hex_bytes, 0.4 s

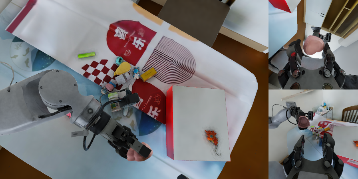R 102 486 -138, -38 -2 92, 88 30 37, 62. L 14 465 -56, 77 30 -56, 41 -91 6, 70. Camera 754, 0 97 22, 100 0 0

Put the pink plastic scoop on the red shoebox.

81566E81682A9F38B37A678C8768577807D67E6770
